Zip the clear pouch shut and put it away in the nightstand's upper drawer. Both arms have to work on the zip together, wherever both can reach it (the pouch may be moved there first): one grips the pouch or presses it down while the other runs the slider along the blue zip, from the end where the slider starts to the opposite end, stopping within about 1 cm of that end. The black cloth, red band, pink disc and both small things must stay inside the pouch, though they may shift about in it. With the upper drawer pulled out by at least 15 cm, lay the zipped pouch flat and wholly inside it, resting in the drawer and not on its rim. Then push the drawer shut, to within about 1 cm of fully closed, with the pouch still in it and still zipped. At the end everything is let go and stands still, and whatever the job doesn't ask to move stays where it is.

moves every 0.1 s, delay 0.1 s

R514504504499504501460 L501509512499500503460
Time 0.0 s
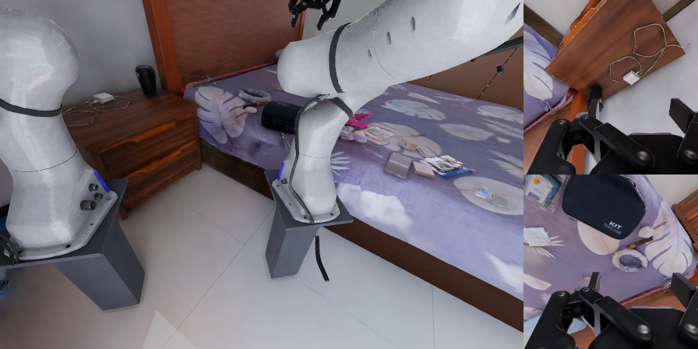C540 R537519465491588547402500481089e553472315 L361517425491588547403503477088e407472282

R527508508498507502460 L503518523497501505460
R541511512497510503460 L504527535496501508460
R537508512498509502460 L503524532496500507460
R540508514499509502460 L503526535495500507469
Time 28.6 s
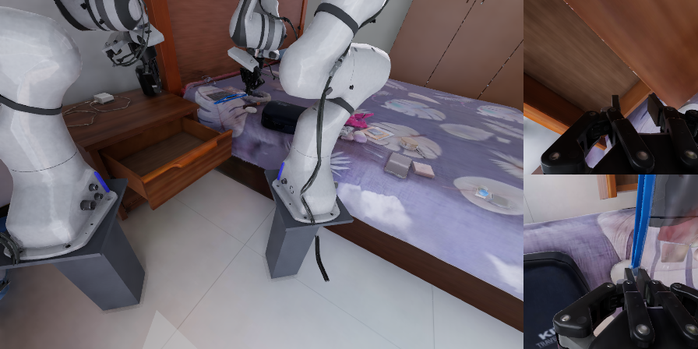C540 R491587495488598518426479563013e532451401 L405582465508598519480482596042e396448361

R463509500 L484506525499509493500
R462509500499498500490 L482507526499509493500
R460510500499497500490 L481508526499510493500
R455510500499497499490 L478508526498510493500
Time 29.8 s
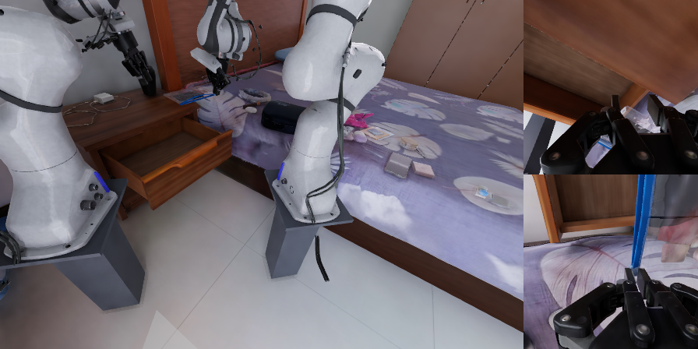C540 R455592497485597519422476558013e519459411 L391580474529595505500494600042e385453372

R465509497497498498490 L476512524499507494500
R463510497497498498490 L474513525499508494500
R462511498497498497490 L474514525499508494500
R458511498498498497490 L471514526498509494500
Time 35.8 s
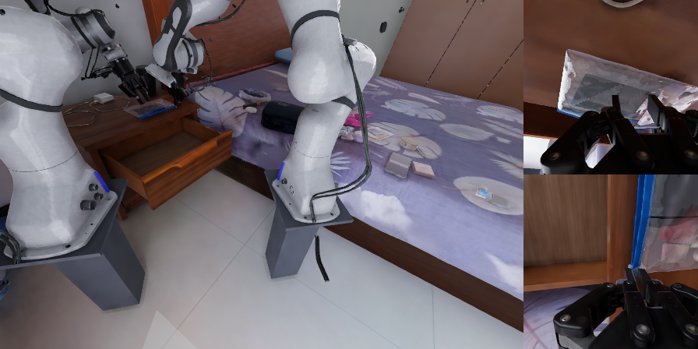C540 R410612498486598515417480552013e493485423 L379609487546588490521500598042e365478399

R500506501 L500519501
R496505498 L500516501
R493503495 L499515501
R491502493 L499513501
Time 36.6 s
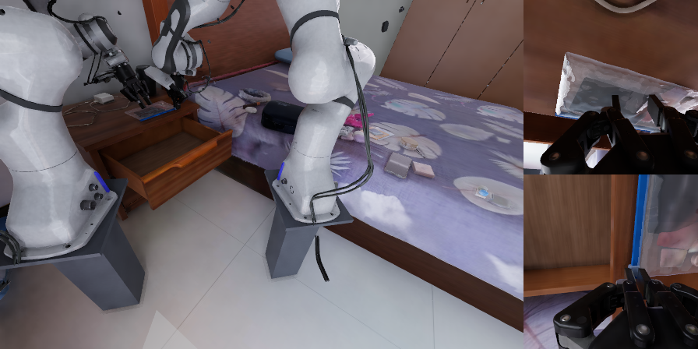C540 R409613496487598515417481553013e491486423 L379612487546588490522500598042e364480400

R488502486 L500512500
R487502483 L500512499
R485502480 L500512499
R484502477 L501512499
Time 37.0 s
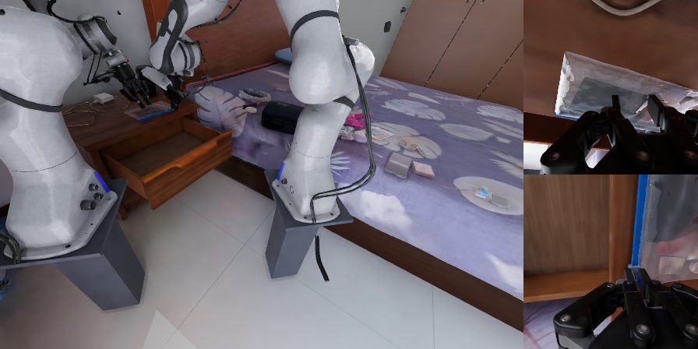C540 R407614493487598515417481553013e490486421 L379612487546588490521500598042e364480400

R484502475 L501512499
R482502472 L501512498
R481502469 L501512498
R479501465 L501512498
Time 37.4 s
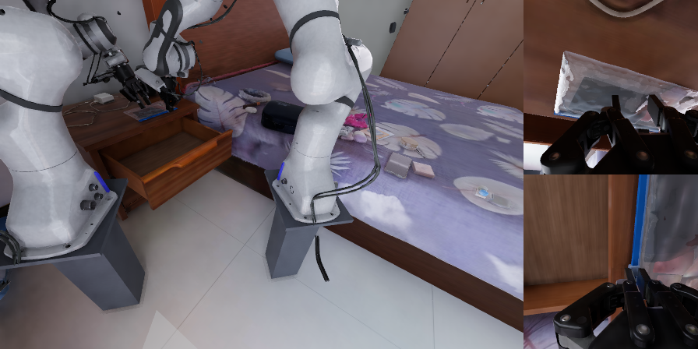C540 R403614487487598514418481553012e488486419 L378612487546588490522500598042e364480400

R478501464 L501512498
R479501464 L501511497
R480501465 L501511497
R481501465 L501511497
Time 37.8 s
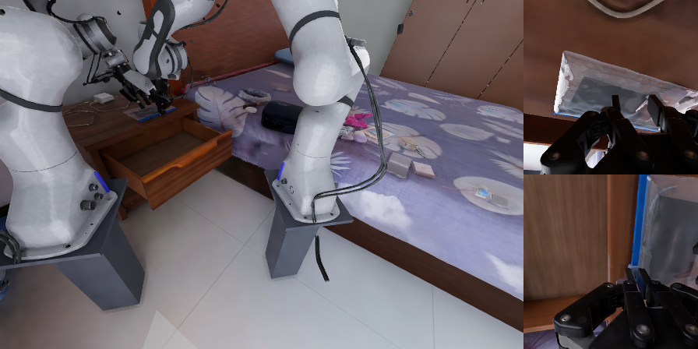C540 R396614477487598514418481554012e485486414 L378612487545588490522500598042e364480400

R481501466 L501511497
R482501467 L501511497
R483500468 L501511497
R489501476 L501511497
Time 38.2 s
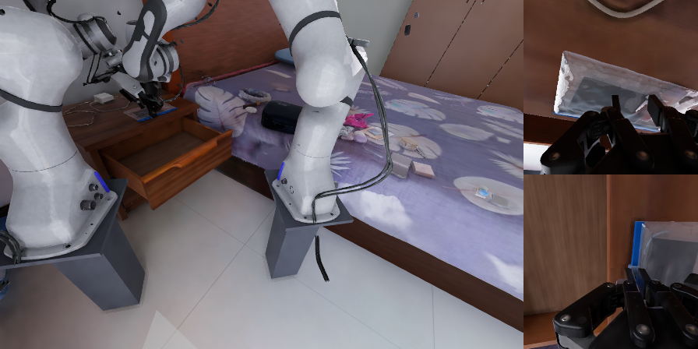C540 R390614469487598514418481553012e482486410 L378612487545588490522500598042e364480400

R490501479 L501511497
R492501481 L501511497
R492501482 L501511497
R493501484 L501511497
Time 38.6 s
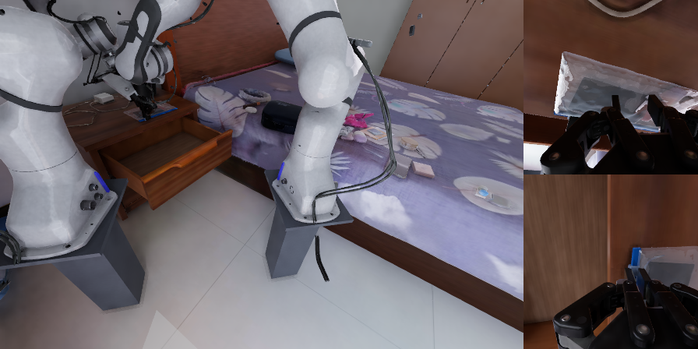C540 R387614463486598515417481553012e481486408 L378612487545588490522500598042e364480400

R494501486 L501511497
R495501487 L500511497
R495501488 L500511497
R495501488 L500511497
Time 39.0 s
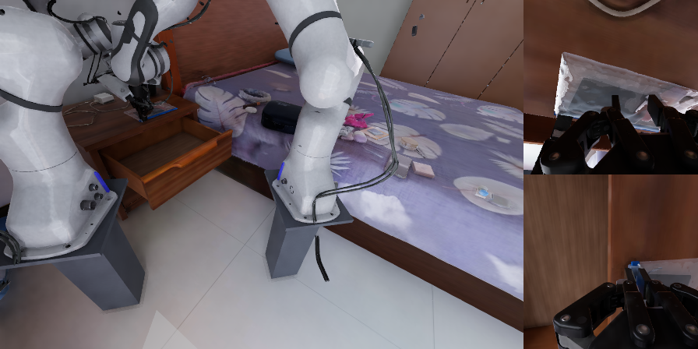C540 R385614459486598515417480553012e480486406 L379612487545588490522500598042e364480400

R496501490 L500511497
R496501491 L500511497
R496501490 L500511497
R496501490 L500511497
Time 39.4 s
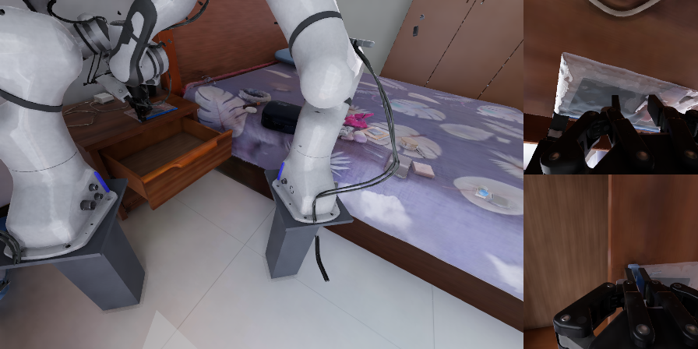C540 R384614459486598515417480553012e480486405 L379612487545588490522500598042e364480400

R496501490 L500511497
R496501490 L500511497
R496501490 L500511497
R496501490 L500511497
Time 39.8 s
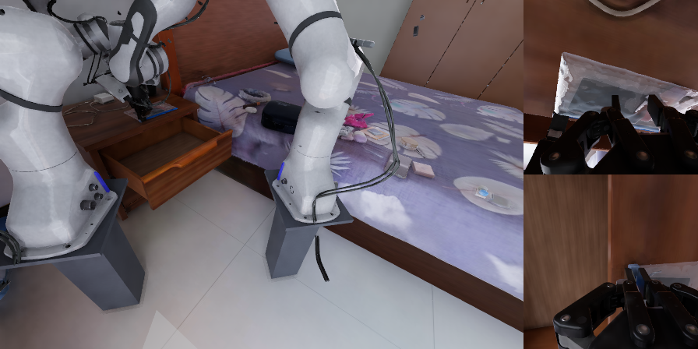C540 R384614459487598516418480553012e480486405 L379612487545588490522500598042e364480400

R496501490 L500511497
R496501490 L500511497
R496501490 L500511497
R496501490 L500511497
R496501490 L500511497
R496501490 L500511497
R496501490 L500511497
R496501491 L500511497
R497501493 L500498498
R498501495 L500484499
R499500498 L495472498
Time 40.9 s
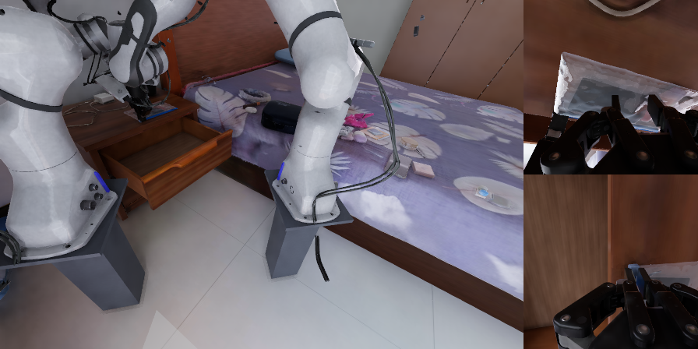C540 R384614458487598516418480553012e479486405 L379612487545588490522500598042e364480400

R501500501 L492460496
R503490504 L485452491
R505481505 L479447485
R509471503 L475447481498499498540
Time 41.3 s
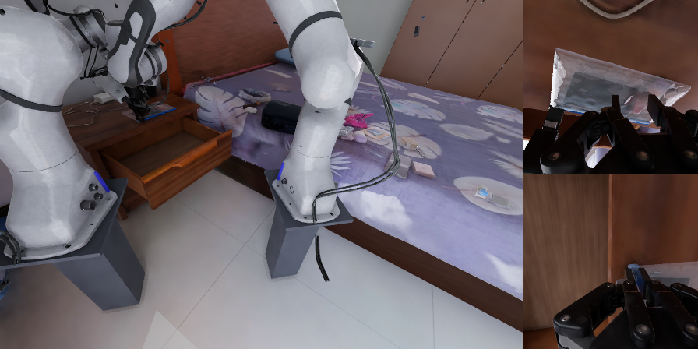C540 R383613457486598516417480552012e480485404 L375604488545589491522499598042e364477397

R513464499 L474449479498499498540
R527470488 L477454479498500498540
R539478478 L480458479498500498533
R543487474 L486464481498500498524
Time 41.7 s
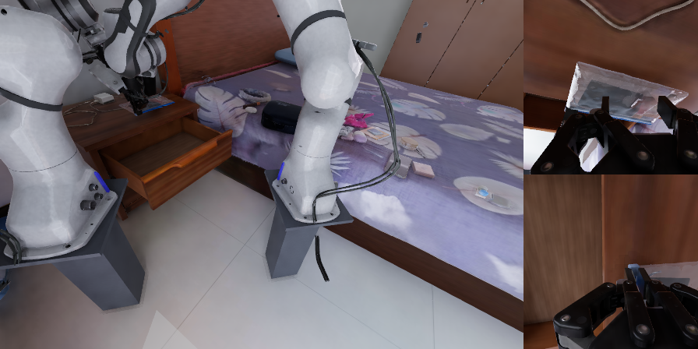C540 R384605456485597516418478552012e482480403 L367594486544589491521499598069e364472393

R546492471 L487465482498500498514
R546494470 L487465483498501498505
R545495473 L487466483
R546494473 L486464483
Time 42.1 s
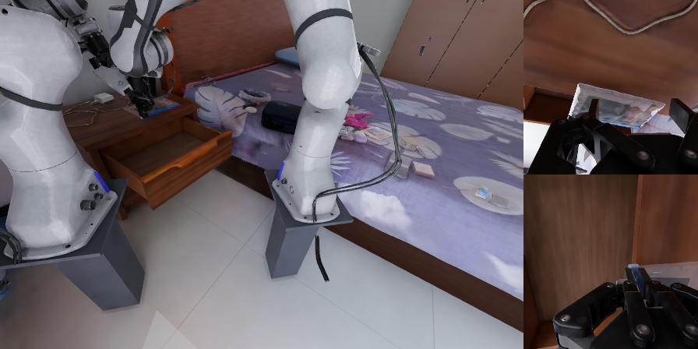C540 R395604446487598514417481553012e488471398 L361586483544589491521500598088e364469389

R547493473 L484463483
R545493475 L485465483
R545496474 L491472485
R544499474 L496479487
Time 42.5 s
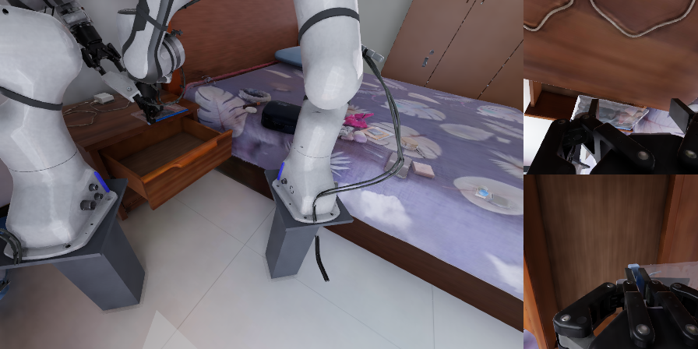C540 R405605438487598514417482553012e493466394 L357580482544589491521500598088e364467387

R539501477 L501485489
R533512482 L503488490
R526523488 L503489490
R518522494 L503489490
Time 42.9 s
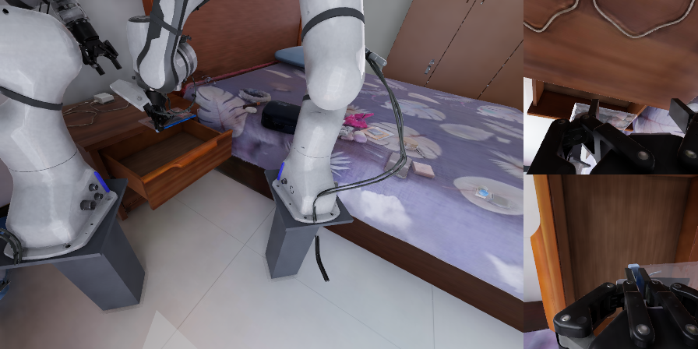C540 R415608430487598514417482553012e496463391 L356578481544589491521500598088e364466386

R511531500 L502489492
R504538504 L502491495
R500533507 L502494497
R498539508 L503497498
